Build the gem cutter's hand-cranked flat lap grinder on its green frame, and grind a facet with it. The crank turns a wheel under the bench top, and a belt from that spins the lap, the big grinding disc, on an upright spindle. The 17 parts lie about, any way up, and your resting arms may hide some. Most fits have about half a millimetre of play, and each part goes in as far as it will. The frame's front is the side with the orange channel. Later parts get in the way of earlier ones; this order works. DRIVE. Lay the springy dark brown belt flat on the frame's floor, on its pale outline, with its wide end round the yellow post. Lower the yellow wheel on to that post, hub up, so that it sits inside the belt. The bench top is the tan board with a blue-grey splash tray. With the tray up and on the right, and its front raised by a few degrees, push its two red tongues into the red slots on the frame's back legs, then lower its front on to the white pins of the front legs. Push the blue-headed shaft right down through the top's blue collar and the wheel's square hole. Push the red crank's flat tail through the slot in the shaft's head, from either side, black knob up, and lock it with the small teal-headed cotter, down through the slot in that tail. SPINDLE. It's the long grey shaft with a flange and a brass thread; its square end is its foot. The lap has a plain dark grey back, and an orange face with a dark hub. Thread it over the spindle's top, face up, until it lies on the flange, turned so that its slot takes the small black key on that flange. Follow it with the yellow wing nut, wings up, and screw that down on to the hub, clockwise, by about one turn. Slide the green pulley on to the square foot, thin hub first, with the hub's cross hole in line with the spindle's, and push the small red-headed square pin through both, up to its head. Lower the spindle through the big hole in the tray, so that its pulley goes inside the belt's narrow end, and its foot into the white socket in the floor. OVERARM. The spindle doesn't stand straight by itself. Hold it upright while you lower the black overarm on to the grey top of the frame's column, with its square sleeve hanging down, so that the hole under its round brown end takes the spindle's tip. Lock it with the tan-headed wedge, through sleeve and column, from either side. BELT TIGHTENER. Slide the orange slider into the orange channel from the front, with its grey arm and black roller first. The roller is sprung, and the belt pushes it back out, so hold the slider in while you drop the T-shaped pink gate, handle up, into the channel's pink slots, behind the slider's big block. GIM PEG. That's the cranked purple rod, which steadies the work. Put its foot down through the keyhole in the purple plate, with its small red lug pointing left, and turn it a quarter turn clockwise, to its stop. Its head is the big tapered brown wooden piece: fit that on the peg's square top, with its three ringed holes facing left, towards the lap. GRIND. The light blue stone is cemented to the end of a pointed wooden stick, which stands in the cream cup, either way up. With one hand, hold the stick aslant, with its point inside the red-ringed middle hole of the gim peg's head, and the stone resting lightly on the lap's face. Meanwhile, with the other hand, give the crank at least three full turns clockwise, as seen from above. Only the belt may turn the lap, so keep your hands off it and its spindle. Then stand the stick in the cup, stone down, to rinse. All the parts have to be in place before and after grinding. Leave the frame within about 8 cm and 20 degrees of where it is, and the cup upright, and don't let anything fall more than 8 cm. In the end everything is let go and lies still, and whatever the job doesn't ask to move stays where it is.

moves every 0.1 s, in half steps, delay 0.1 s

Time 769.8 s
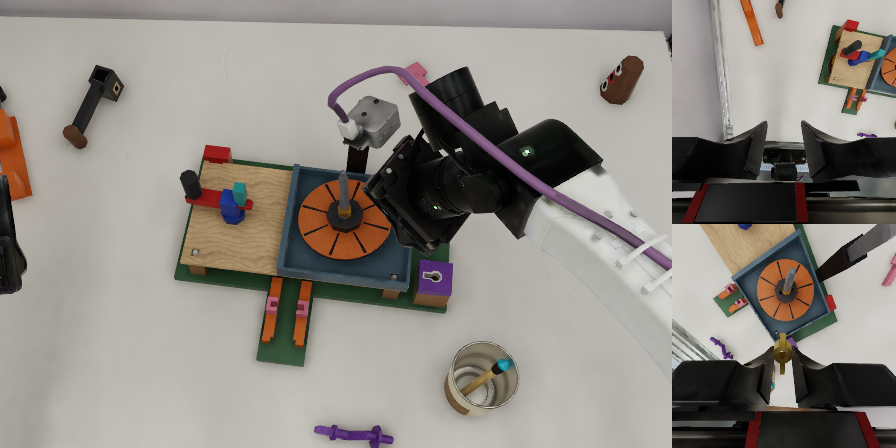C564 R529679341465590526559500581027 L425659318495580560600500509055

R598448501505542503490 L497508498494498501500
R592454496505540503490
R590460488503540502490
R589462485503542502490 L502496501
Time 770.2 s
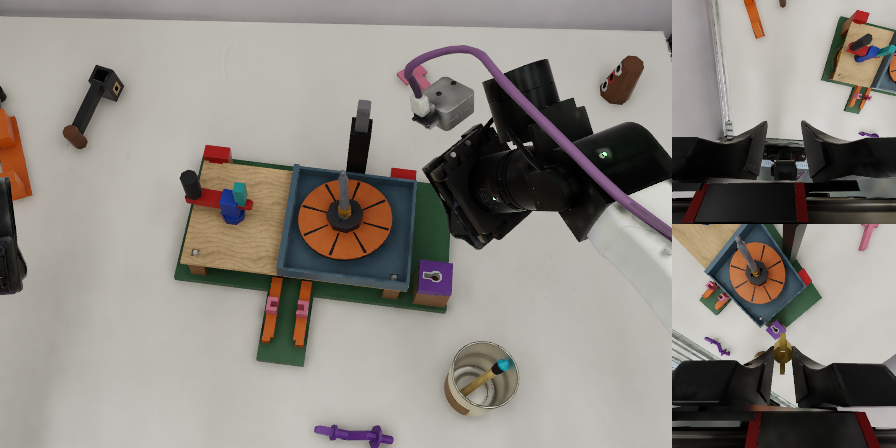C564 R545674341471589535575499566027 L425661317493582556599500511055

R585464485503540502490 L502496501
R585464480503540502490 L502496501
R588464477505542503490 L502496501
R579468476503538502490 L502496501
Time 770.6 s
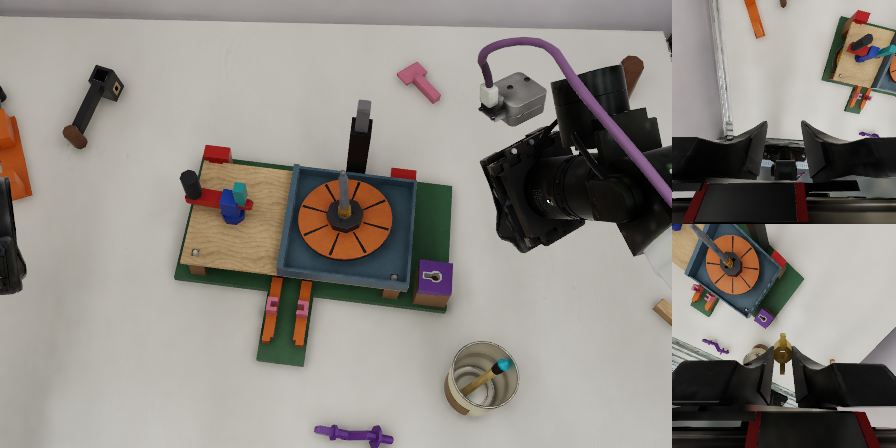C564 R558670338477588540586500551027 L425661317493582556599501511055

R580470470504542501490 L502496501
R580472467504542501490 L502496501
R572476468504538501490
R574476465504540501490
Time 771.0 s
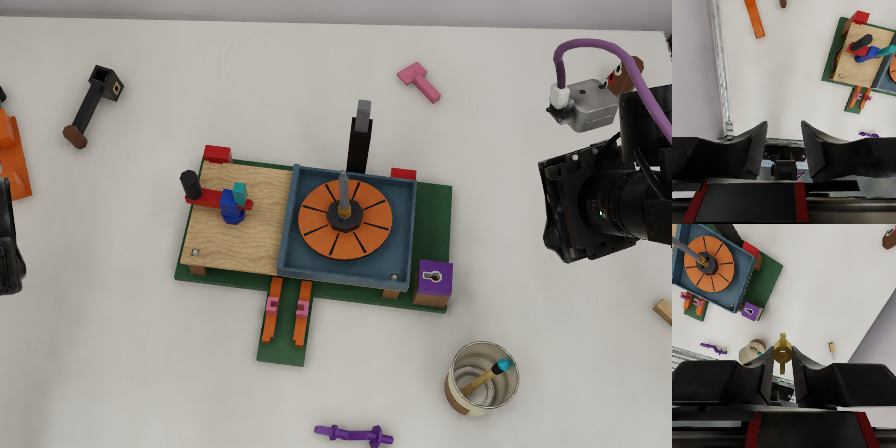C564 R570667333484588545594500533027 L425661317493582557599501511055

R567476465506538502490
R564482466503538502490
R546484475503528502490
R538484479504524501490
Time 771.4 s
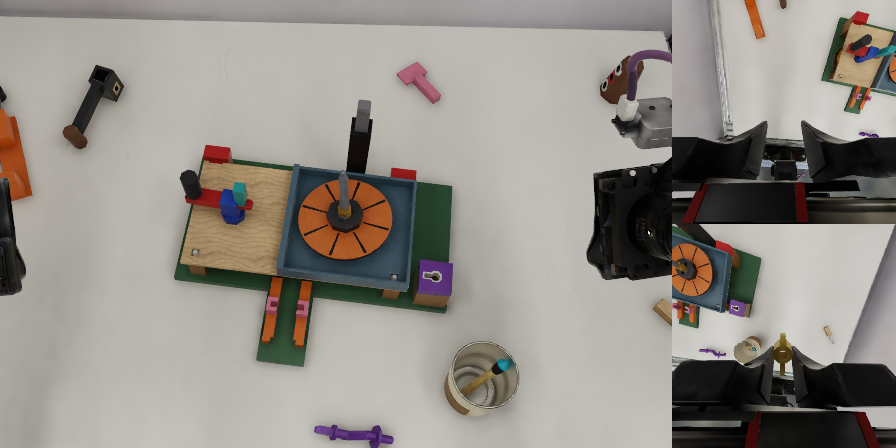C564 R578665328491587549598500518027 L425661317493582557599501511055

R529488481503522499490
R532490481503522499490
R531486482503520499490
R527486484503518499490
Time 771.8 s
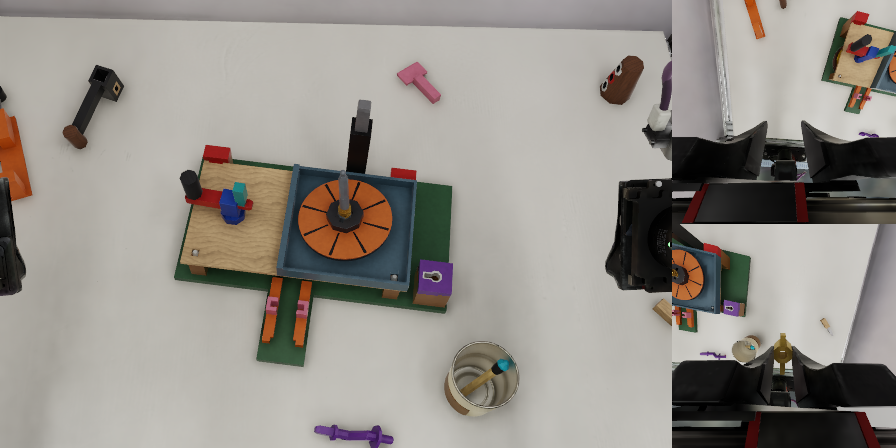C564 R582665325495586550600501508027 L425661317493582557599501511055

R523488487503516499490
R522490488503516499490
R522490488503516499490
R521488490503514499490
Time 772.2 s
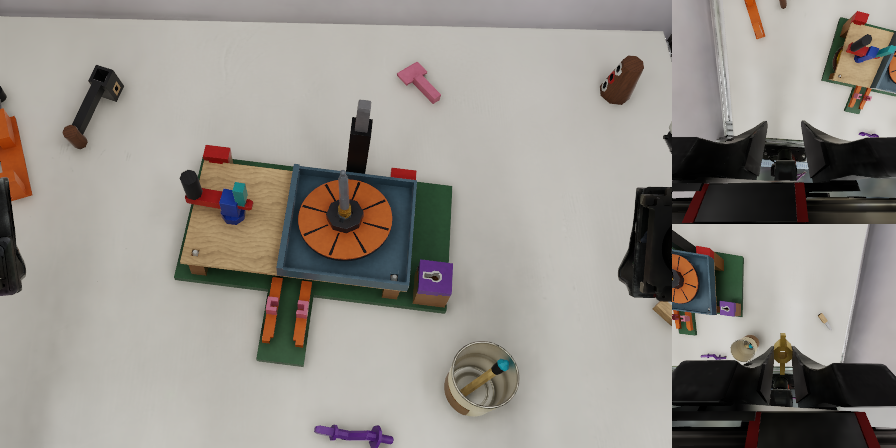C564 R585664323497586550600501503027 L425661317493582557599501511055

R515488496503510499490
R513490499503508499490
R509490501503506499490
R509490501504506498490
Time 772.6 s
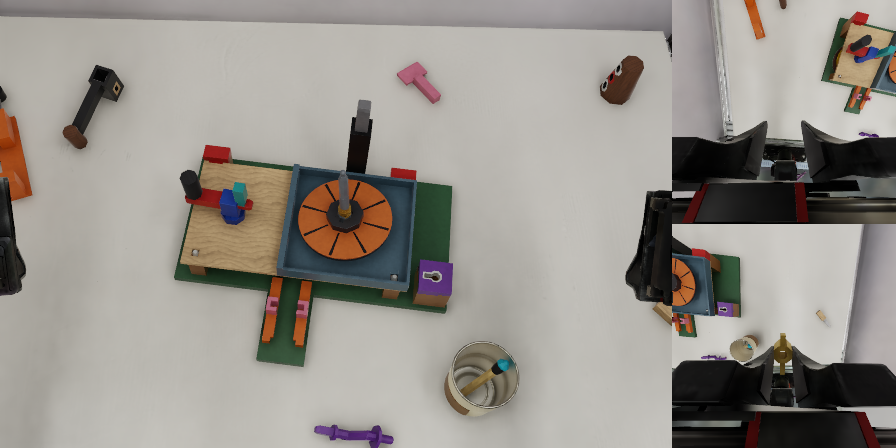C564 R586664322499586551600502500027 L425661317493582557599501511055

R506490502
R506490502
R505490503
R505490503
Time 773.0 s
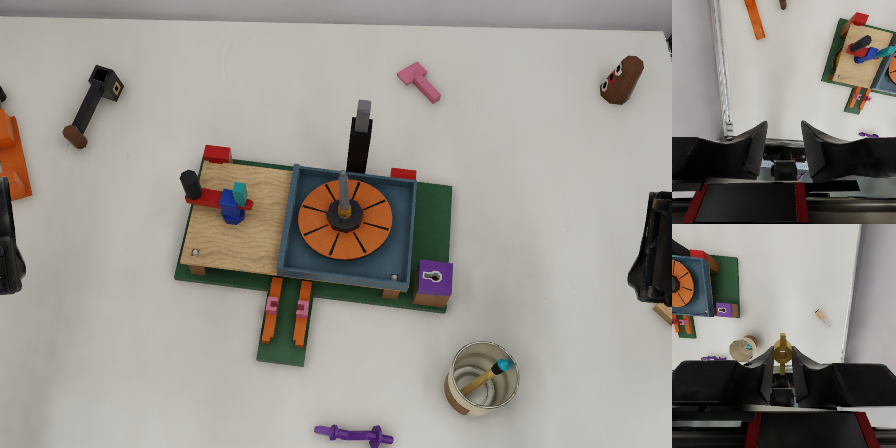C564 R586664321500586551600501499027 L425661318493582557599501511055

R502492504
R502492504
R499492504
R499492504
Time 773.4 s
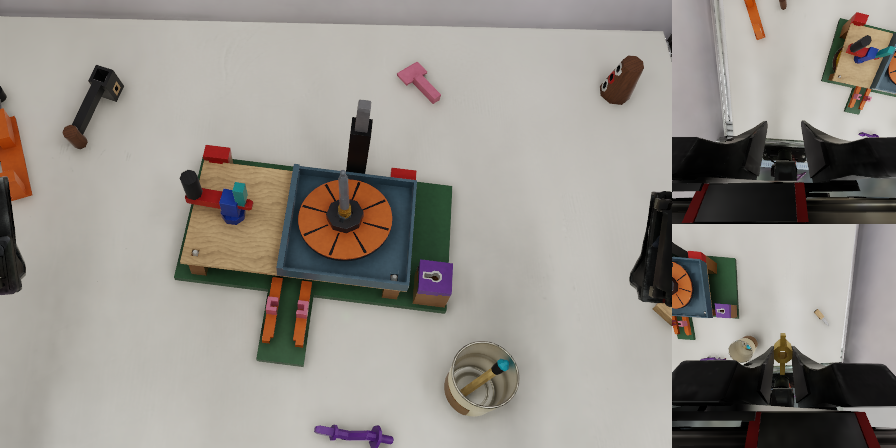C564 R587664321501586551600501498027 L425661318493582557599501511055

R499492504
R499492504
R499492504
R501494503
R499498502
hold
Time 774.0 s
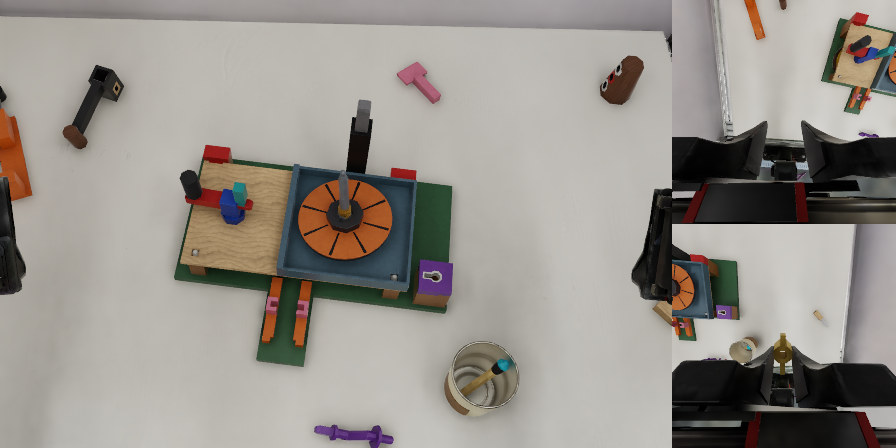C564 R587663322501585552600501497027 L425661318493582557599501511055

hold
hold
R479488520498486499490 L507498514503510507536
R460474538497474498490 L517498528506522513536
R456472545497470498490 L520498535506524516527
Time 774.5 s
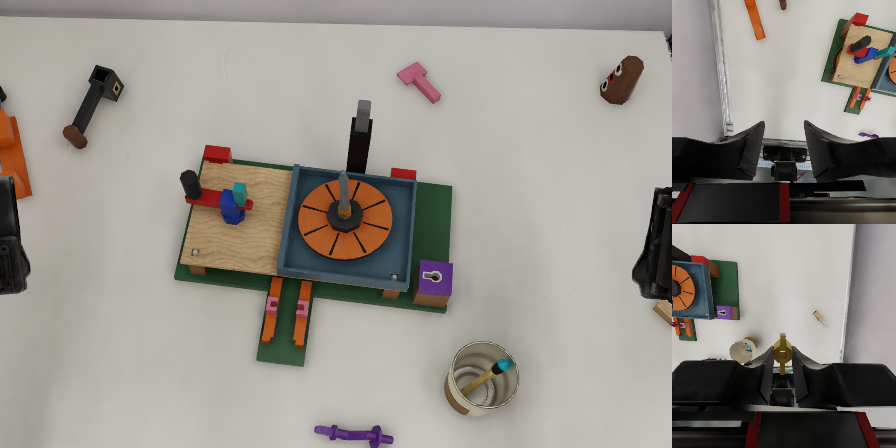C564 R586661323500585553600500499027 L425661318493581558599501510077

R443482549492464497490 L523502542506530521500
R438496543491460496490 L523506544508532524500
R440498537491462496490 L519506539508530524500
R431502538492460497490 L524508540509532526500
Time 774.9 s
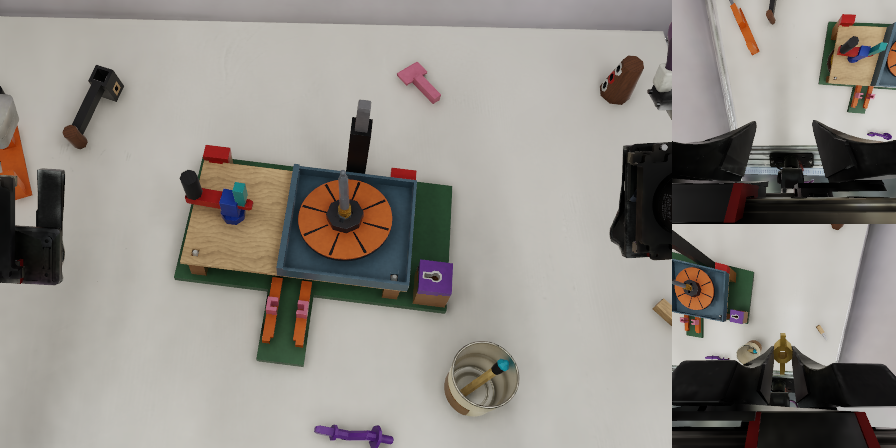C564 R579657332494585552599499514027 L429660323496579561600508497091

R428504536492458497490 L524514540508532527500
R433502532492462497490 L523516537507530526500
R425506534494460498490 L528518538507530526500
R421510532492458497490 L531516540509530526500
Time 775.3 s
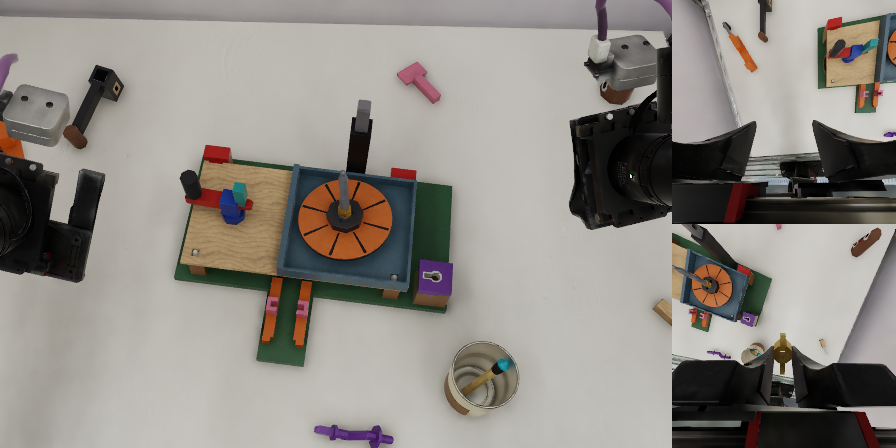C564 R568655340486586549595497532027 L434662328498575566596520481091

R422512527492460497490 L530514537509530526500
R415514527492458497490 L534516535509530526500
R412518523492458497490 L536514536511530527500
R416518518495460497490 L535514533512530525500
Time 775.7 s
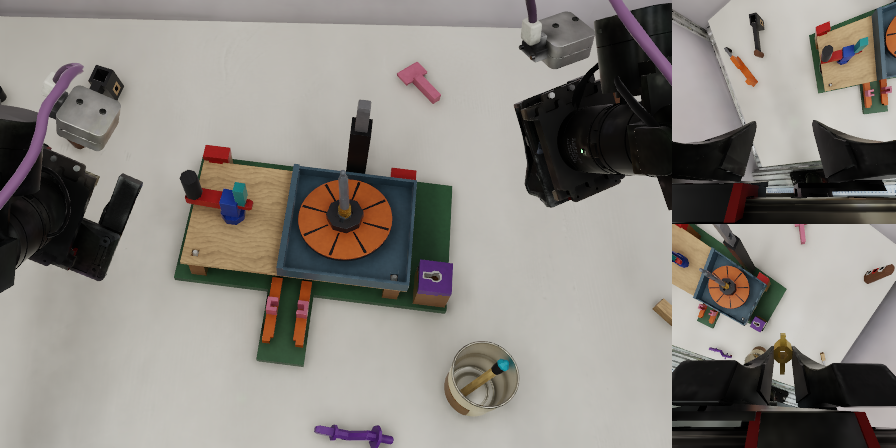C564 R556656346479587545587496549027 L439663333500572570590530469091

R412520516495460497490 L541516532512530525500
R409522514495460497490 L542514531512530525500
R408520515497460498490 L545514530512528525500
R404526510494458498490 L546514528514528526500
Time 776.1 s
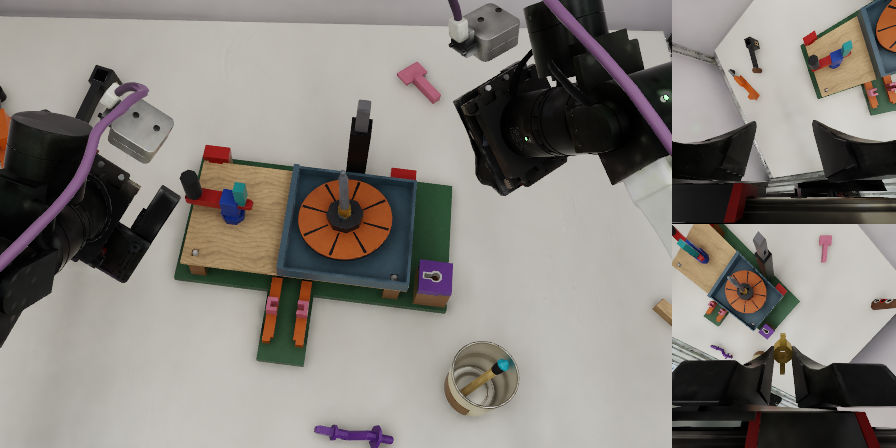C564 R543657350473587541577495563027 L446665336505568573581540458091

R405530506494458498490 L545514526514528526500
R403530505494460498490 L548514522515528524500
R401534497495460497490 L550514522517528526500
R401538494497460498490 L554514519517528526500
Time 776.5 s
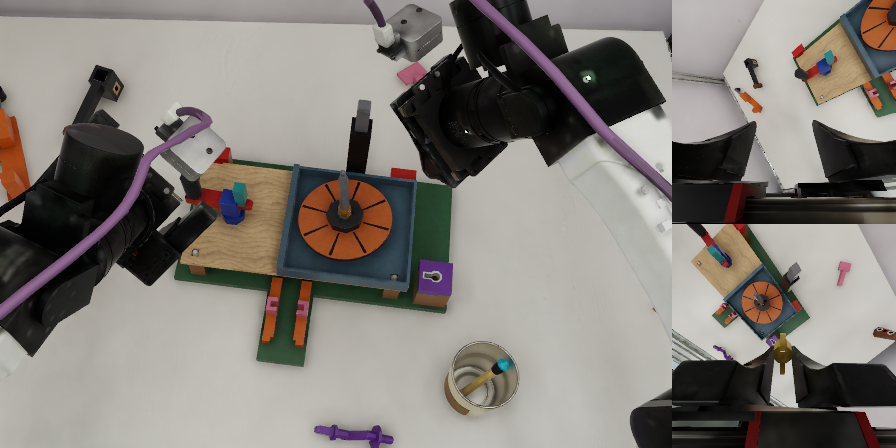C564 R529661353467588535565494575027 L454667339509564576571550450091

R401540489497460498490 L555514518517528526500
R410552491496462499490 L565514514521530526500
R417562498499466502490 L572516512523532527500
R439556498499474502490 L557514509519526522500
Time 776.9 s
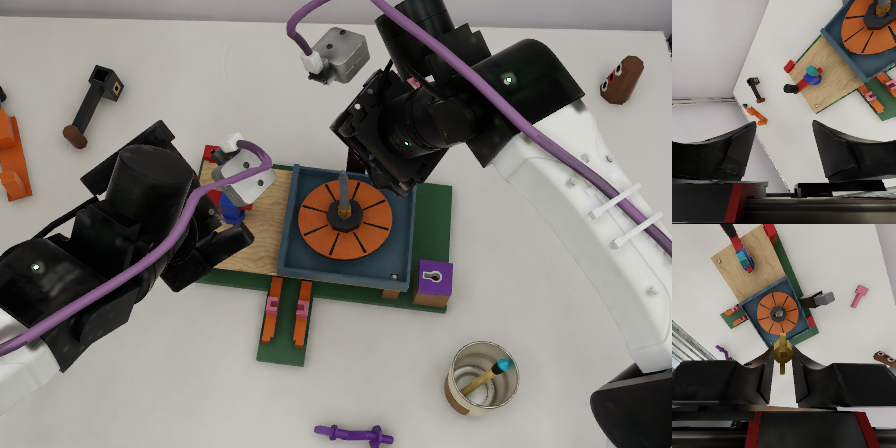C564 R518666351464589529554494584027 L462669340514560579559559445091

R460544499499482502490 L560514507521526523500
R474532499497488501490 L565514503524528526500
R484528499497492501490 L553514499522522522500
R486528496496492499490 L563518492522526522500
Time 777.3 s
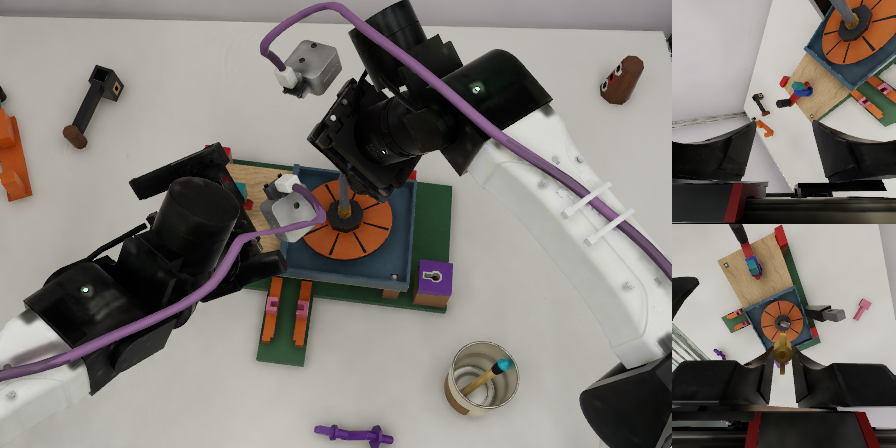C564 R513669352462588528549493587027 L474672339522554581541570442091

R487528494496492499490 L563516489525526524500
R488526492496492499490 L552512491523522520500
R488524492494492498490 L560518482523524520500
R490516493496494499490 L553518482524522518500
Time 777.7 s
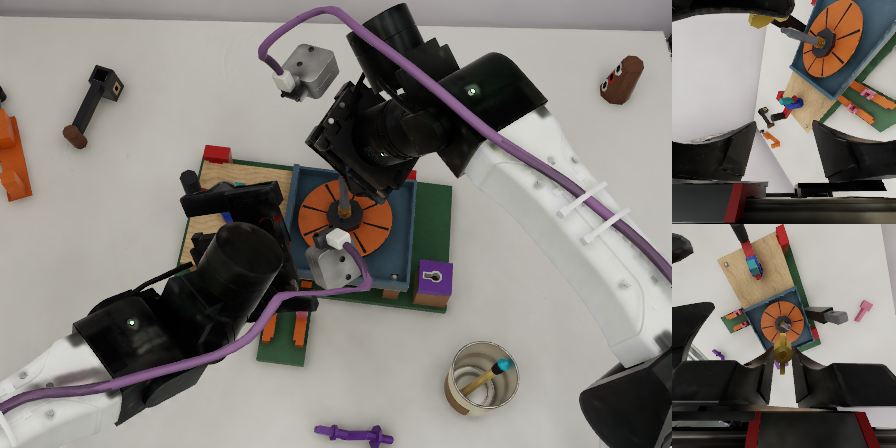C564 R512671351462588526547494588027 L482674336529549582528578444091

R494508498 L551518481524520518500
L546520478522520517500
R500496500 L536516483520514513500
R503496499 L524512485517510511500
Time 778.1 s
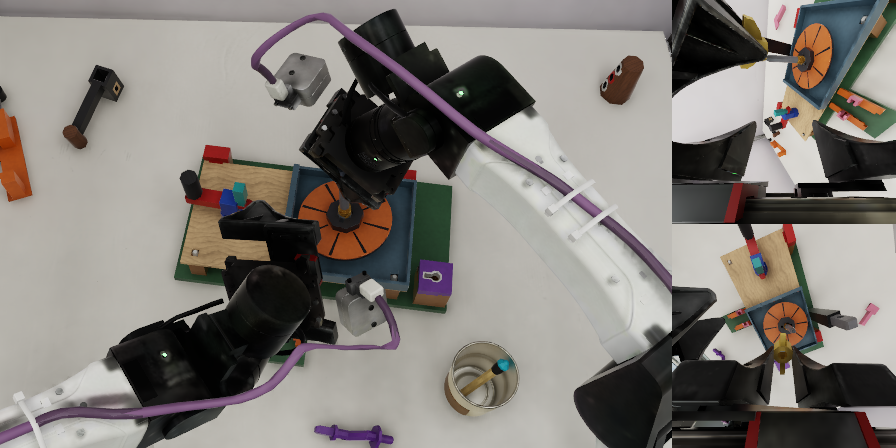C564 R511672351461589524545495589027 L489678333535544583516584448091

R503496499 L519510489515508510500
R503496499 L516510491512508508500
R503496499 L511512491510506507500
L511514491509506508500
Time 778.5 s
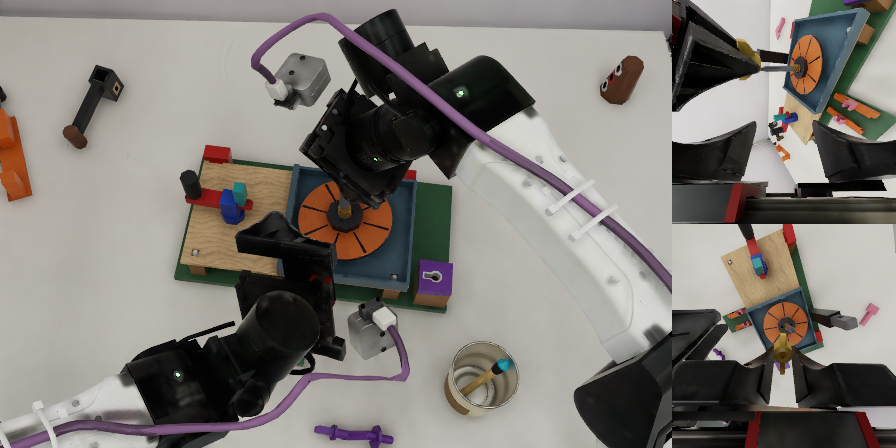C564 R511672351461589524545495589027 L492679331537541583512587452091

L512514489509506508500
L512516489509506508500
L506514492507504507500
L503512495506502506500
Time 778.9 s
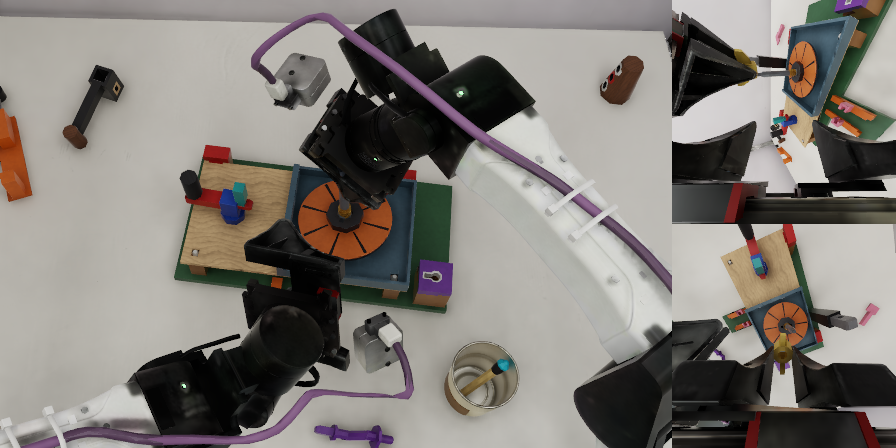C564 R511672351461589524545495589027 L494680329539539583509589454091

L498508499504500505500
L498508499503500507500
L498510499501500506500
L498510499501500506500
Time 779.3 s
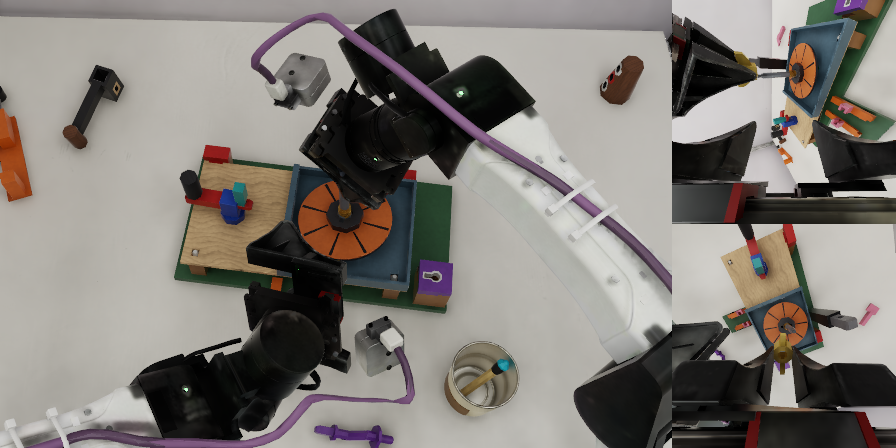C564 R511672351461589524545495589027 L494680330539538584509589456091

L498510499
L498508499
hold
hold
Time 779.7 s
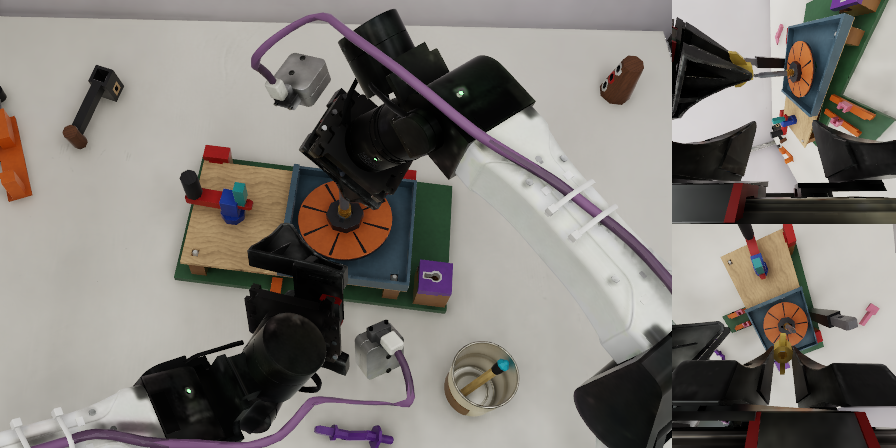C564 R511672351461589524545495589027 L494681329538538584507589456091

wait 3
R499498509497496498490
R496500517491492496490
R492498523487486494490
R489512524481482492490
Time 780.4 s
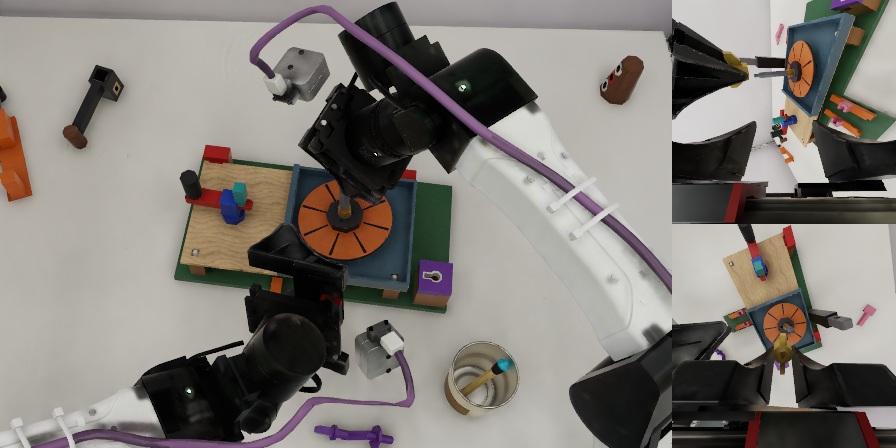C564 R510669352460588525544495590027 L494681329538538584507589456091

R499530509478486490490
R504534498476486489490
R506528492476486489490
R502520494484486494490
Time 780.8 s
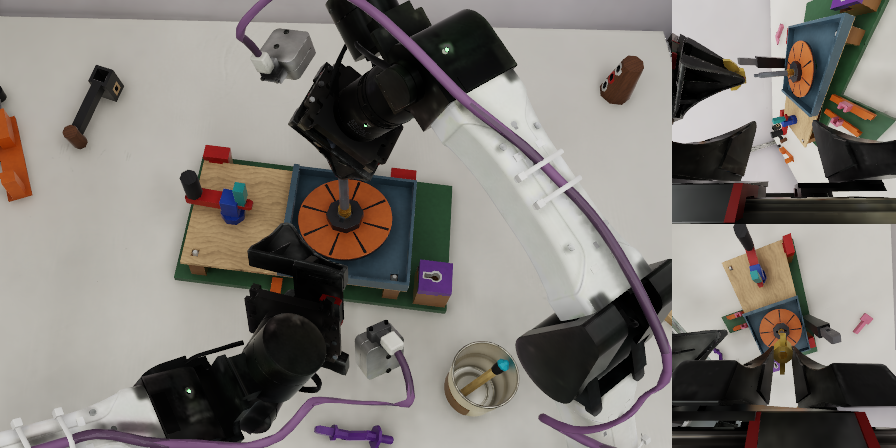C564 R508669357461590519539498592027 L494681329538538584507589456091

R506526487484490494490
R518538473479492491490
R513526480484496494490
R505520489491496496490
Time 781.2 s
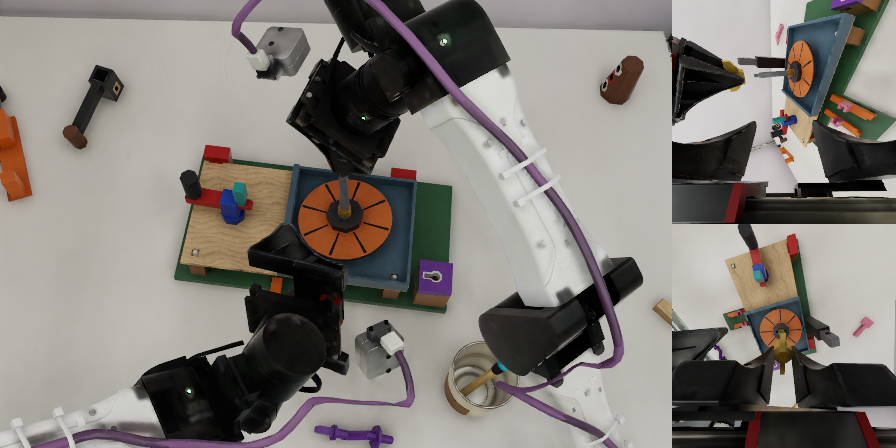C564 R508670357461591514535500594027 L494681329538538584507589456091

R503520492491498496490
R502520494492498497490
R501518496492498497490
R500514500
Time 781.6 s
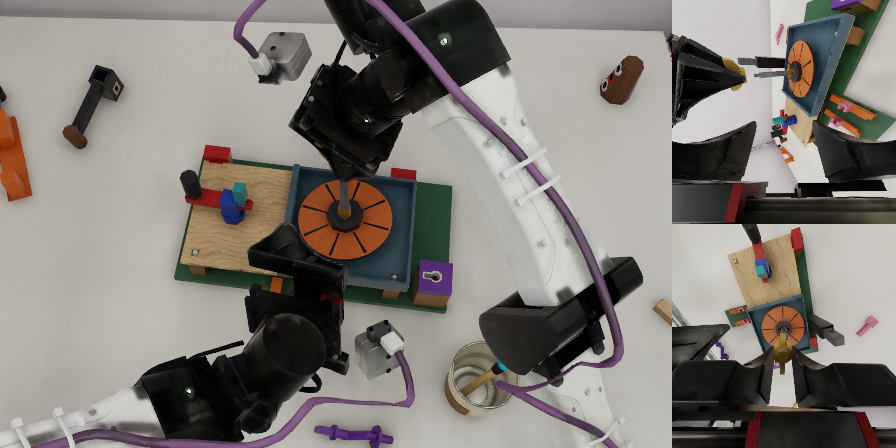C564 R509671356462592512534502594027 L494681329538538584507589456091

R499510502
hold
R498490503
R498486503
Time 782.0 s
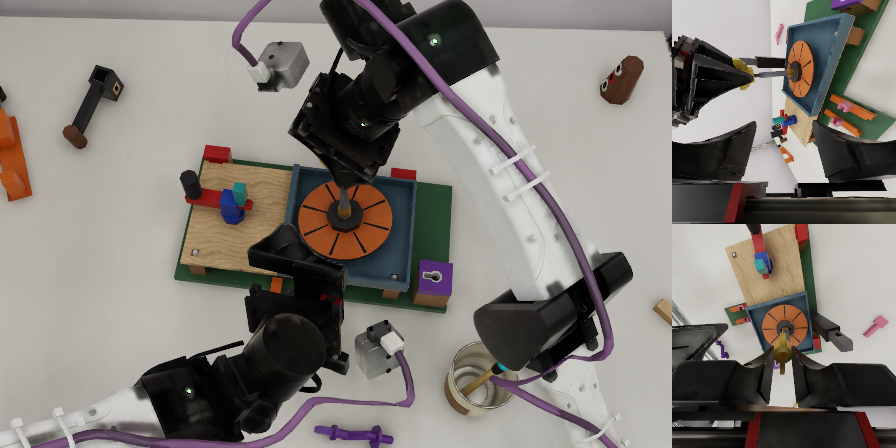C564 R509674356463593509534504594027 L494681329538538584507589456091

R499490502
R500494500
hold
hold
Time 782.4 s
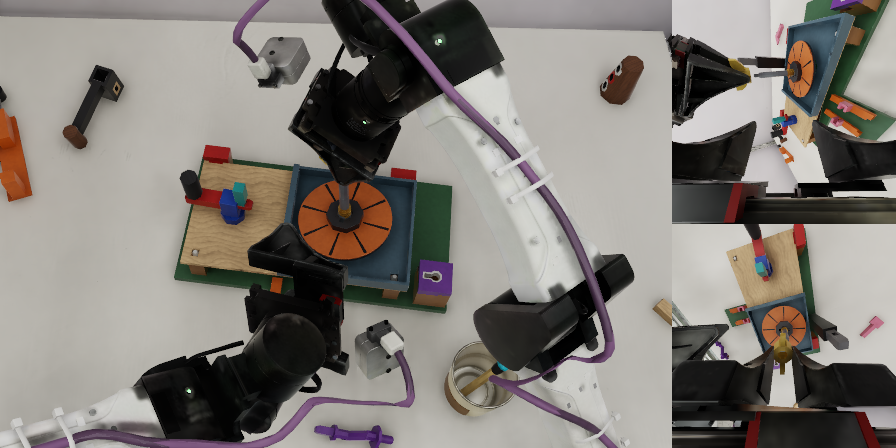C564 R509672356462592510534504594027 L494681329538538584507589456091

R499498502502508501490
R499498504502516501490
R498500506502524501490
R500502507503530499490
R502510508499532494490
R509518501494526491490
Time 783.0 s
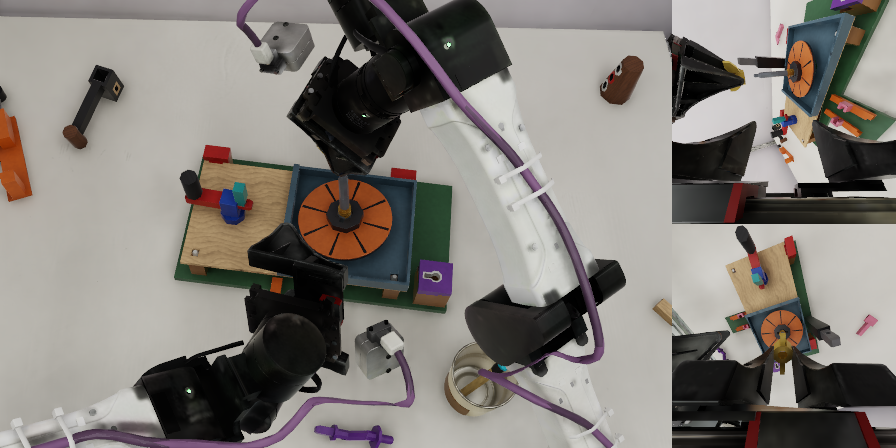C564 R508670358460590516541502591027 L494681329538538584507589456091

R507514500496518492490
R502508501499512494490
R501508503501508496490
R499508502501506496490
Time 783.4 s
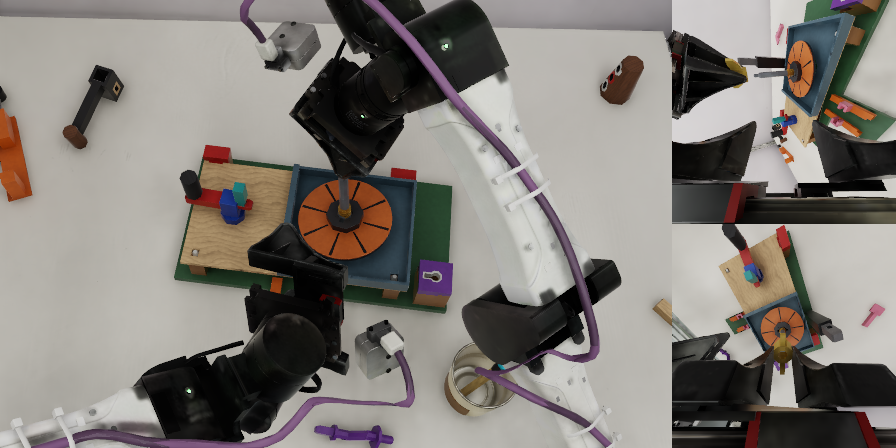C564 R509671358463592516547503588027 L494681329538538584507589456091

R499508502501506496490
R499508502501504496490
R498506499
R498504499
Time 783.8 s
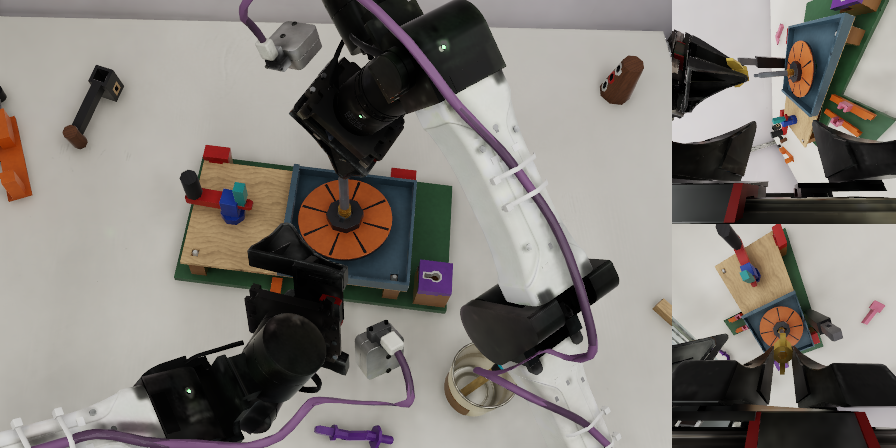C564 R510672358465592517549502587027 L494681329538538584507589456091

hold
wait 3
R499500502499502502490
R498498503500506500490
R496494507502510501490
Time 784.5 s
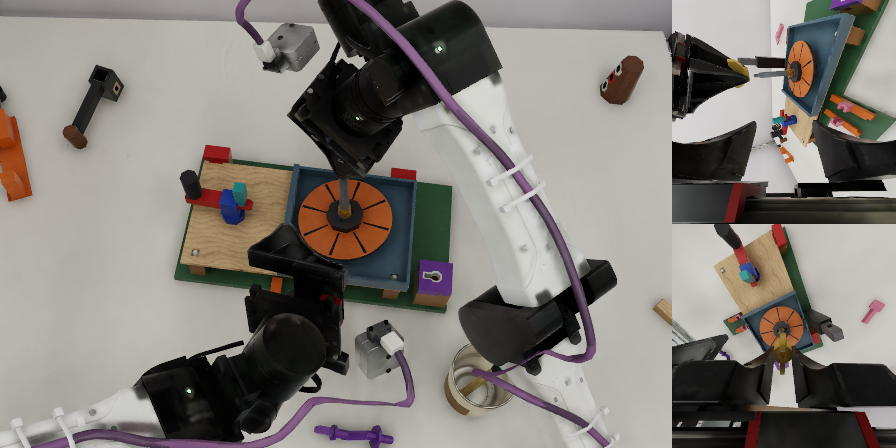C564 R509672358466592517550502587027 L494681329538538584507589456091

R494488513505518503490
R492468516512524508490
R491456518517528511490
R493456514518530512490
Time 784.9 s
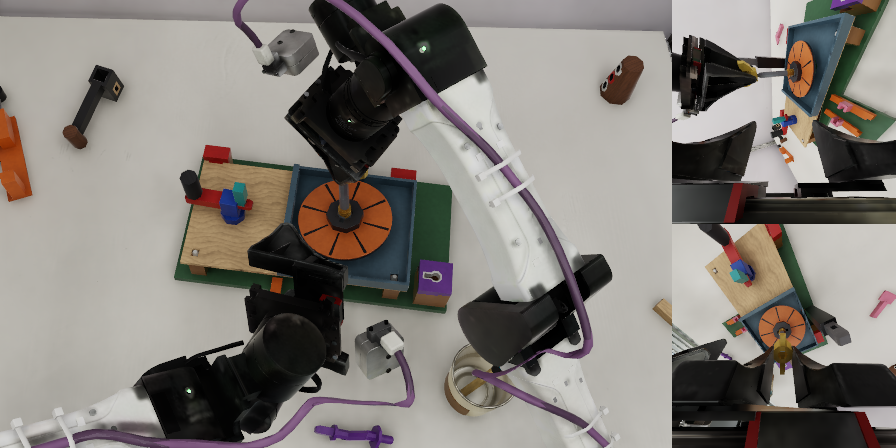C564 R509675358470594518558503582027 L494681329538538584507589456091

R497460512518532512490
R502486504512534508490
R507500500510534507490
R503500502513528509490
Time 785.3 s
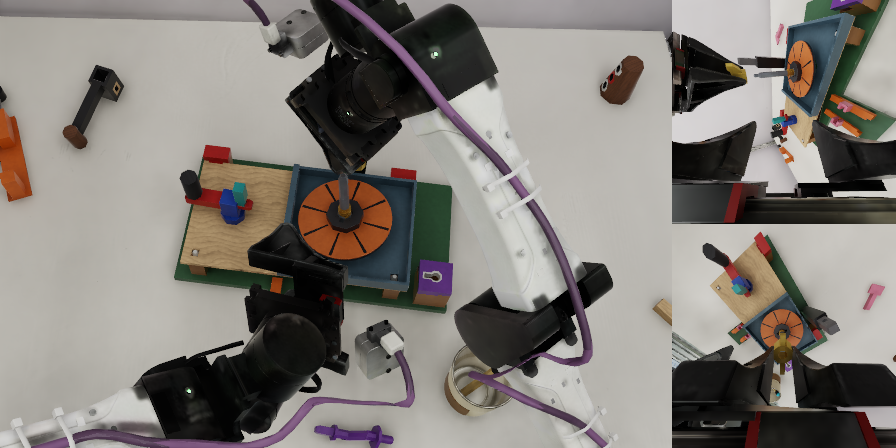C564 R509671358470592525566502575027 L494681329538538584507589456091

R502496504517522511490
R503494507518516512490
R500494507518510512490
R498494506518506512490
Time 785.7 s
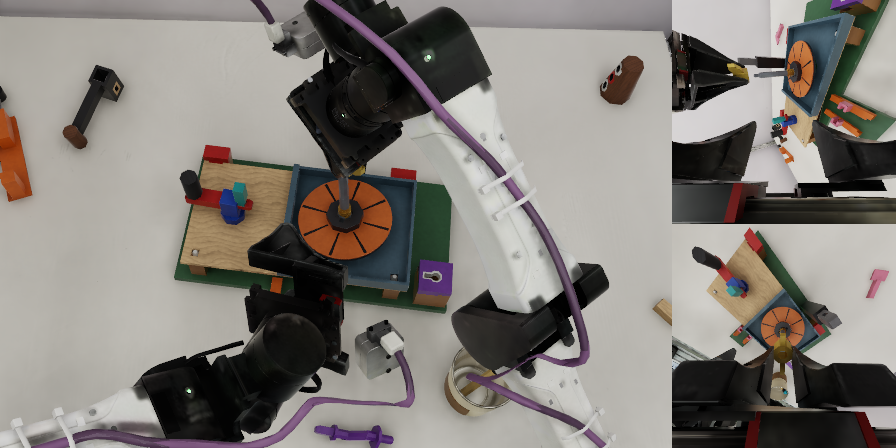C564 R509672358473593526573501569027 L494681329538538584507589456091

R498494506518504512490
R497492505518502512490
R497492505520500513490
R496490507520500513490
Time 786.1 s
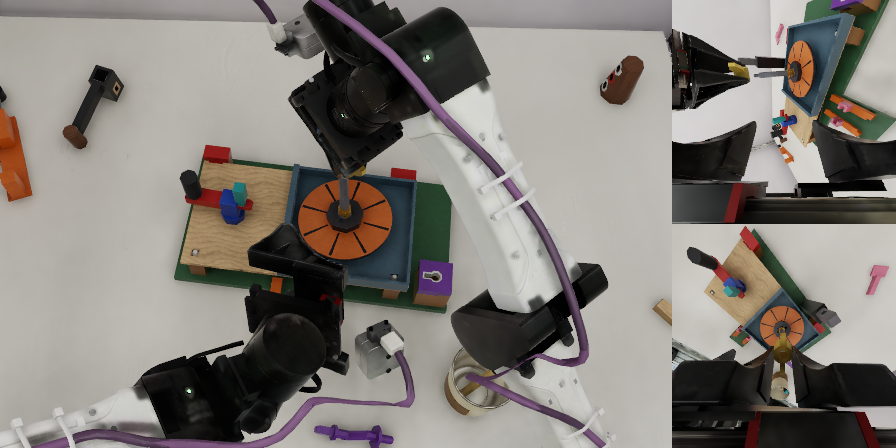C564 R510672358475593526574501567027 L494681329538538584507589456091

R496490507520500513490
R496490507520500513490
R496490507520500513490
R496490507520500513490
R496490507520500513490
R496490507520500513490
R496490507520500513490
R496490507519500515490
R496490507519502515490
R496490507519502515490
R496490507519502515490
R496490507519502515490
R496490507519502515490
R496490507519502515490
R496490507519502515490
R496490507519502515490
R496490507519502515490
R496490507519502515490
R496490507520502513490
R488460518516500513490
R476436532526500519490
R467412545535500526490
R464392550542500531490
R475412534530500523490
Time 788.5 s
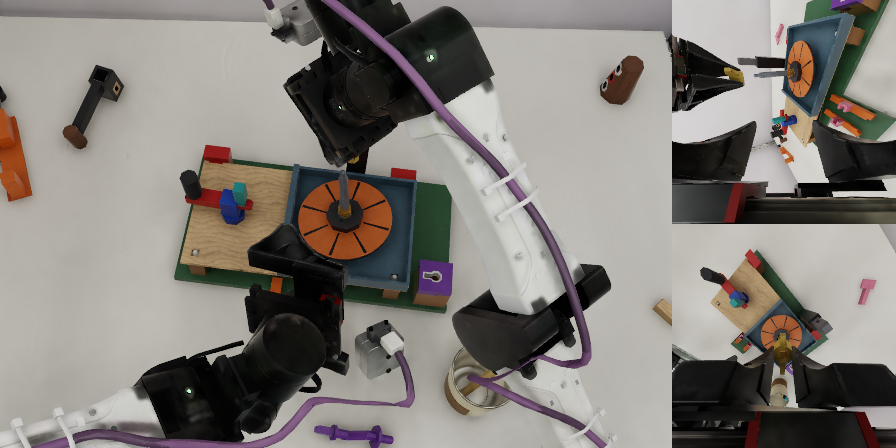C564 R506664363466586538574499567027 L494681329538538584507589456091

R485456519514500512490
R497524501492500494490
R505580489474500481490
R514612478463500473490
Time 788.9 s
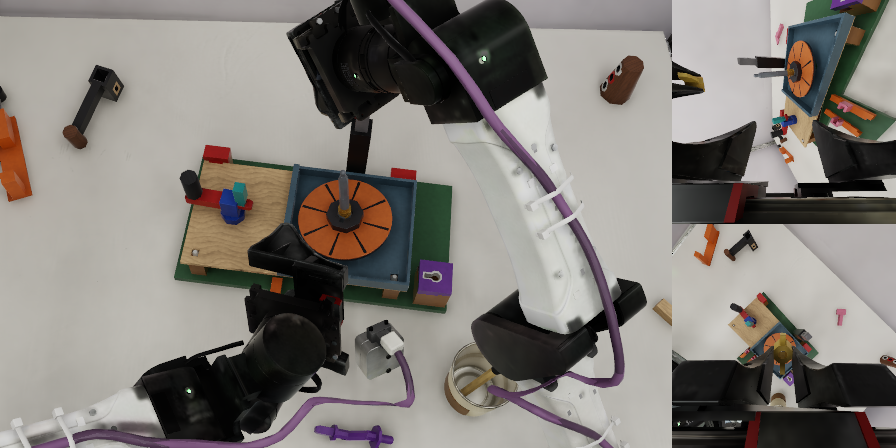C564 R505651366458576549574498567027 L494681329538538584507589456091

R521622468459500468490
R520614470460500471490
R524610463460500471490
R528594461465500474490
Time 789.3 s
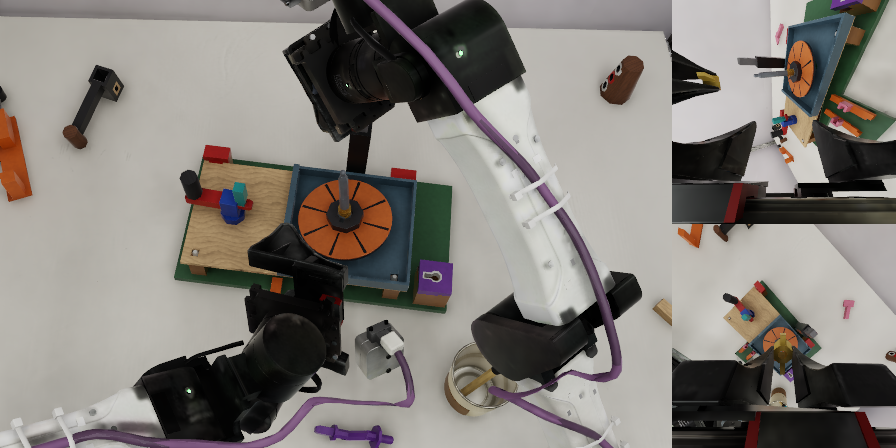C564 R505658364462582543574498567027 L494681329538538584507589456091

R528596461463500473490
R527586463468500476490
R522562471478500483490
R522562471478500483490
